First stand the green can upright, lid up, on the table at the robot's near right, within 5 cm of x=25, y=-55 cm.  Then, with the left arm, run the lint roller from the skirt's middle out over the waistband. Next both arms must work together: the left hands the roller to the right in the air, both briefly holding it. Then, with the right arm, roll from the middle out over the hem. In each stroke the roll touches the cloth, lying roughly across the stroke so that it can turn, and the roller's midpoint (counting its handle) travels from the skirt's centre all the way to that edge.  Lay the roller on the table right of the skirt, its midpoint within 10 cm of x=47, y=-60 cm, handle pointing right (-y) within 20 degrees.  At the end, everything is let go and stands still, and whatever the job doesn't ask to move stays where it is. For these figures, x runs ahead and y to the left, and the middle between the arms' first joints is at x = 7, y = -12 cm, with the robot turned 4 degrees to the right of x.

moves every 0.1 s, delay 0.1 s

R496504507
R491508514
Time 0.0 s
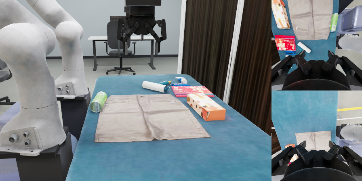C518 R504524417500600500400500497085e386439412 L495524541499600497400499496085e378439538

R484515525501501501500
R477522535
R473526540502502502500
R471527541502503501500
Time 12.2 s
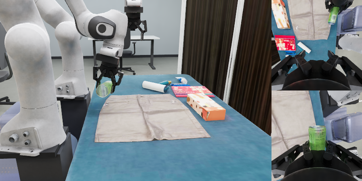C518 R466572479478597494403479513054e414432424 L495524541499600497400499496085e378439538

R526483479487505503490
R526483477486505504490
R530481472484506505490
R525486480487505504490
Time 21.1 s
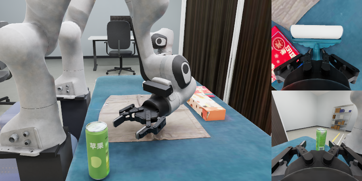C518 R493569384433520428426496568085e477453417 L539595574492599489422501562031e467451549

R510456521527490492500 L501499500500500500473
R507459520527489492500 L501499500500500500473
R506460519527489492500 L501499500500500500473
R505462518527489492500 L501492500
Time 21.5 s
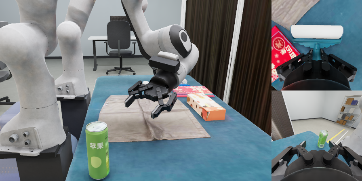C518 R502557391444541428419488557085e461442418 L539595574492599489422501562027e467451549

R505463517527489491500 L500485500
R506464516527488491500 L500470499
R507464516527488491500 L498455499
R506466516526488492500 L495451499
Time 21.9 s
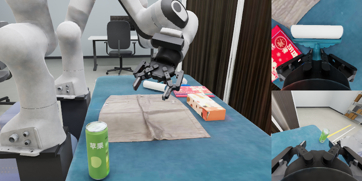C518 R510547396457562435411483543085e444435418 L540593574493599488422501562027e466450549

R506468516525489492500 L492452500
R500476511519491494500 L490464501
R496484507515494496500 L488477500502499503490
R492492505511496497500 L487488500502499503490
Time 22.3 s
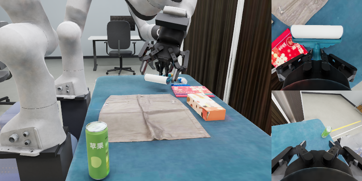C518 R515537401468577444406483530085e431432418 L542582574494599487422504563027e461446548

R490499503509498498500 L487493499502499504490
R489502502506499499500 L487494499502498504490
R488502501505499500500 L487494499502498503490
R487502501505499500500 L488494500502498503490
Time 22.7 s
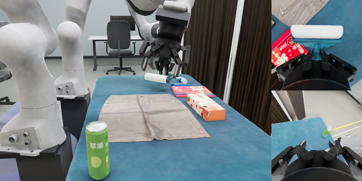C518 R516535402471580447405483526085e428431418 L542581574494599487422504563027e460446548

R487502501504500500500 L488494500502499503490
R488502501504500500500 L488494500502499503490
R488501501504500500500 L488494500502499503490
R488501501504500500500 L488494500502499503490
R488501501504500500500 L488494500502499503490
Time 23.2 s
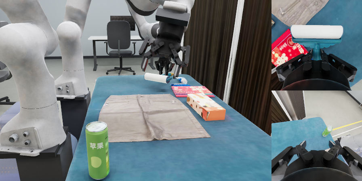C518 R516535402471580447405483526085e428431418 L542581574494599487422503563027e460446548

R488501501504500500500 L489493499502498502490
R488501501504500500500 L492493499
R489501500504500499500 L494494498
R492500499 L496496498
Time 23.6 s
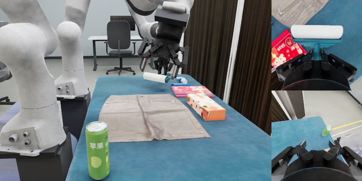C518 R515536402471581449405482526085e427431418 L540581575492599488422501562027e459445548

R495499500 L497497499
R497499500 L498498499
L498498499
L498498499
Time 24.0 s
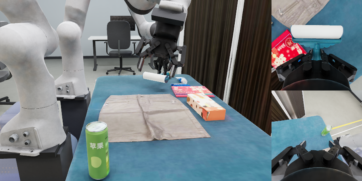C518 R513535401471582450405482525085e424431418 L539580574492599488422501562027e459445548

L498498499
L498498499
L498498499
L499498499
L499498500
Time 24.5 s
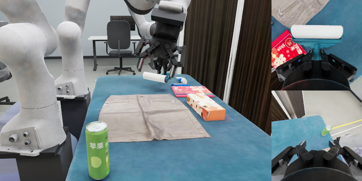C518 R513536401471582451405482525085e424431418 L539580574492599489421501562027e458445548

hold
hold
hold
hold
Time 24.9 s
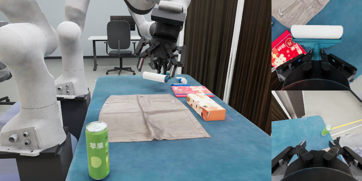C518 R513536402472582451405482525085e424431418 L539580574492599489421501562027e458444548

hold
L500499497501498500490
L499498495502495500490
L497495488504489498490
L496492483506483497490
L495490479508478495490
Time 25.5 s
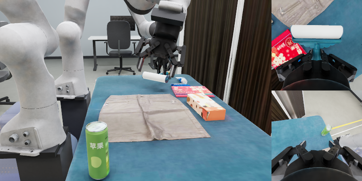C518 R513536402472582451405482525085e424431418 L538579573492599490419499558027e457444547

L495488477510476494490
L494488477510475494490
L493488477510474494490
L493488477510474494490
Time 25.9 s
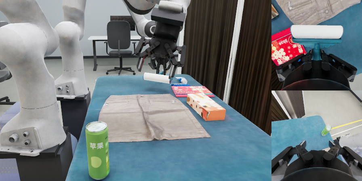C518 R513536402472582451405482525085e424431418 L537577566496600498408497538027e452441543

L493488478510473495490
L494488478510473496490
L495489478510473496490
L495489478510474497490
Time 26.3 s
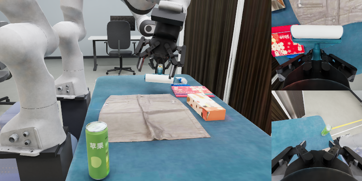C518 R513536402472582451405482525085e424431418 L535573558498600510400497508027e446437540

L494489478510474498490
L494489478510473500490
L494488478510473501490
L496489478510473502490
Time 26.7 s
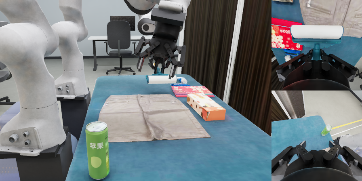C518 R513536402472582451405482525085e424431418 L532570551495598519402498481027e443436538

L499488478510474503490
L501489478510474503490
L502490477510474504490
L503492477510474505490
